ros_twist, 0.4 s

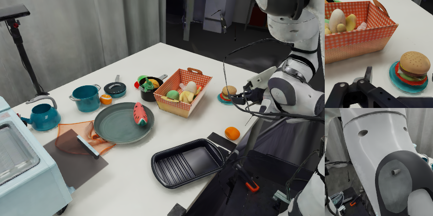R 320 -454 106, 80 -45 -40, -45 -89 11, 88. Camera 182 399 642, 41 -68 -61, -86 -51 0

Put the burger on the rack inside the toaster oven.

twist: {linear: {x: -0.013, y: -0.049, z: -0.008}, angular: {x: 0.02, y: -0.14, z: -0.14}}
gripper: {position: 0.088}
